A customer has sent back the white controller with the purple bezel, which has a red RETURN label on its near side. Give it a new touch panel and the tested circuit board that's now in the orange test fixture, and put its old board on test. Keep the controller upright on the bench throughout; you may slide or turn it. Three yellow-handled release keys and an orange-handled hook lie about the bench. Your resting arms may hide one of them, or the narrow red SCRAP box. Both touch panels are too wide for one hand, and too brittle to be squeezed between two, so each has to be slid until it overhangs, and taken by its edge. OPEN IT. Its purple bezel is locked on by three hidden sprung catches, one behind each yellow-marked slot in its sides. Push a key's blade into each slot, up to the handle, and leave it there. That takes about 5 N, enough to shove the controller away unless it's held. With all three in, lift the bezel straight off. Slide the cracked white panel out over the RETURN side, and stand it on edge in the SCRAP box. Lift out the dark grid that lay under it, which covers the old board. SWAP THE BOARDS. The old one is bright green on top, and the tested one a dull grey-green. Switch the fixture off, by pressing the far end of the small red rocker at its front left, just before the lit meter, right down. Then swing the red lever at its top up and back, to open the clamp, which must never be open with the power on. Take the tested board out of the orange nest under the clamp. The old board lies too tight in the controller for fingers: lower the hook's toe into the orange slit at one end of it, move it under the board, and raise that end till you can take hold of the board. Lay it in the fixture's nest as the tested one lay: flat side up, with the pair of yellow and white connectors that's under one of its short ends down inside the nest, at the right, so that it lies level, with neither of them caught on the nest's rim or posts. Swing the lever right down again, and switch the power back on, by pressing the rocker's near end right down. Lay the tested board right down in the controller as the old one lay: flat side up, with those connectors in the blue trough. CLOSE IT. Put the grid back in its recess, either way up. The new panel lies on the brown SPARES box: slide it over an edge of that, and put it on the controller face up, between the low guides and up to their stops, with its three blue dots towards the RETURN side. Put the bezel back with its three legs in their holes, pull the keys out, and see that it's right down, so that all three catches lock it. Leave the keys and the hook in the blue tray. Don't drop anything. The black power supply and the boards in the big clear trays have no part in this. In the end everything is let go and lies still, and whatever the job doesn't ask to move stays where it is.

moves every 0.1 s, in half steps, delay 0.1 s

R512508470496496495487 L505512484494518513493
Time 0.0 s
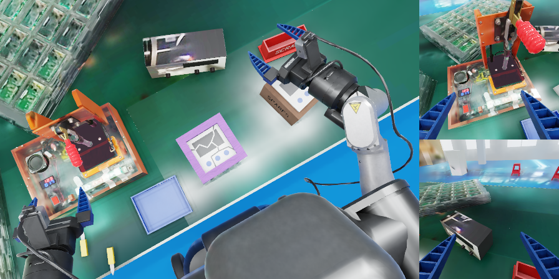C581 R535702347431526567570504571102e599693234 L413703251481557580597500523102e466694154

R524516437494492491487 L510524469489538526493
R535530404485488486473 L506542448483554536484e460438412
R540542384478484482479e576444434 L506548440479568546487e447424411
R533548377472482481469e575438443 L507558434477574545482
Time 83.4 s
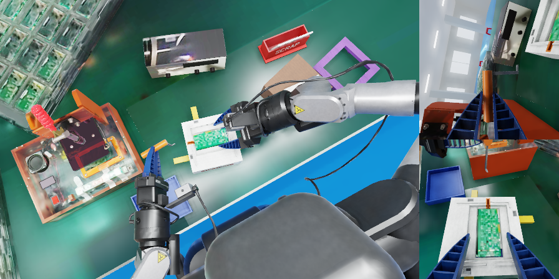C581 R507741292428567483477500597058e611654290 L469727285505512599521597487015e440687161

L563534520508536537490
L535522505502518520490e496504521
L508506502501504505490e503504502
hold
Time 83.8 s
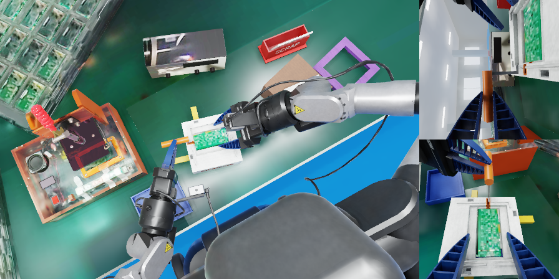C581 R507741292428567483477500597058e611654290 L477731287518511598503599489015e437689170

hold
hold
hold
hold
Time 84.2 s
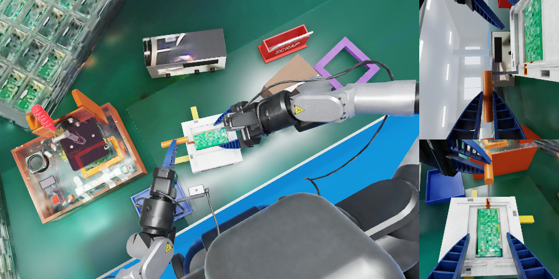C581 R507741292428567483477500597058e611654290 L477731287518511598503599489015e438689170

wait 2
L502502501497502501490
L505502503495504501490
L501502503
L500504500
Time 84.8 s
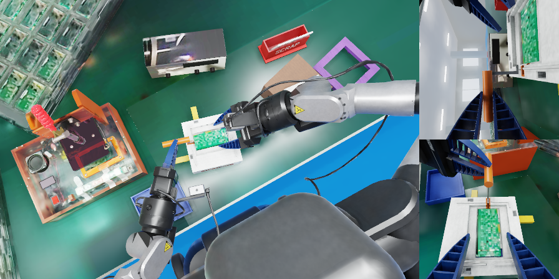C581 R507741292428567483477500597058e611654290 L477732287520513597503599486015e437689170

L500510500
L500512500
L500516500
L500520500
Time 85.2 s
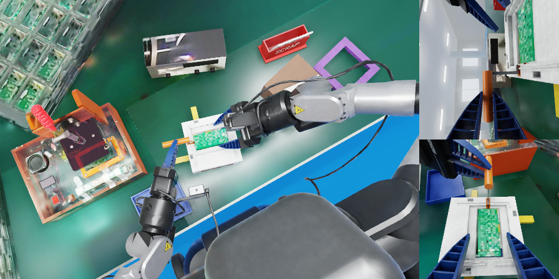C581 R507741292428567483477500597058e611654290 L477735287520513597503599486015e437689171

L500520500
L500520500
L502516501
L502510501
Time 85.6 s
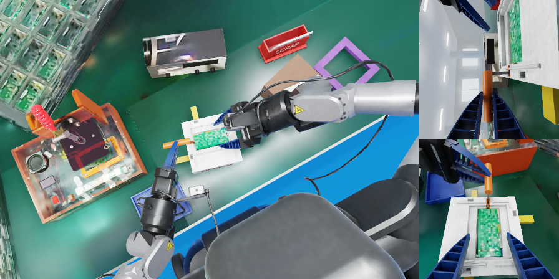C581 R507741292428567483477500597058e611654290 L477739287520513597503599486015e438690173

hold
L502500501
L508500502
L511500505
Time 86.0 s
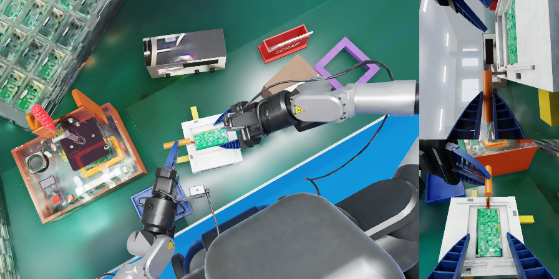C581 R507741292428567483477500597058e611654290 L478739287520513597502599486015e439690174

L511502502
L506502501
hold
hold
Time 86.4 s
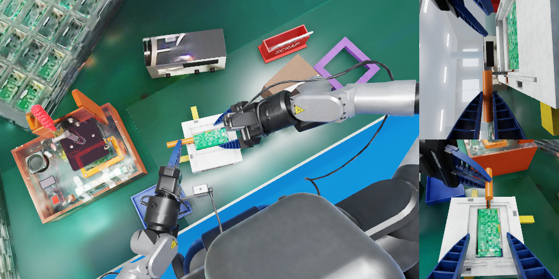C581 R507741292428567483477500597058e611654290 L480739288520513597502599486014e440691174

L501498498
L501496498
L500488500
L500482500
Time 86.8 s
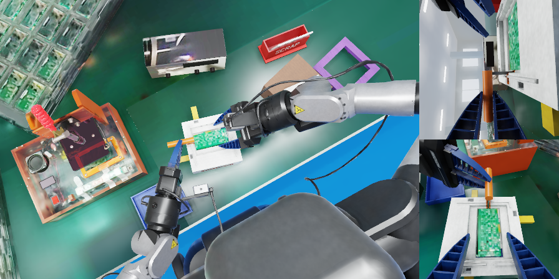C581 R507741292428567483477500597058e611654290 L480738288520513597502599486015e440691173

L500478500
L501478498
L501482498
L500490500
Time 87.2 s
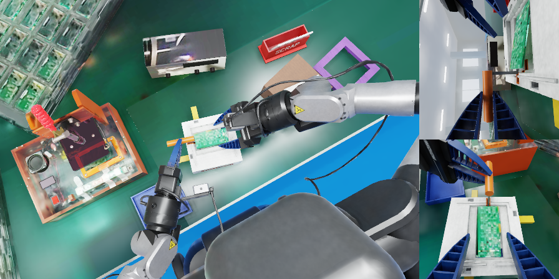C581 R507741292428567483477500597058e611654290 L480734288520513597502599486014e440690171

L498496499
Le507502493
Le507502493
hold
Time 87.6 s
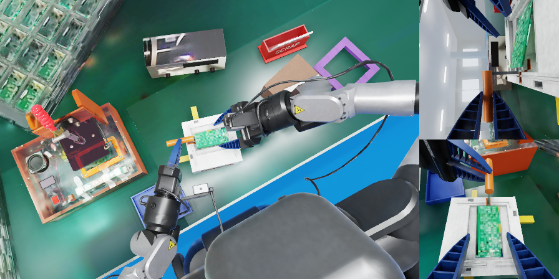C581 R507741292428567483477500597058e611654290 L480733288520513597502599486015e440690170

hold
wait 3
R484518495501500498495
R466536491501500498495
R473534491
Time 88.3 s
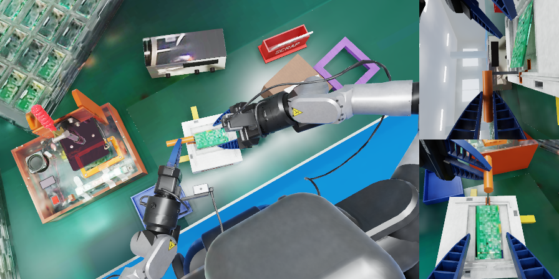C581 R504744292428567483477500597055e609656291 L480733288520513597502599486014e440691169

R489526498
R499518502
R498510499
R498504499500500500460
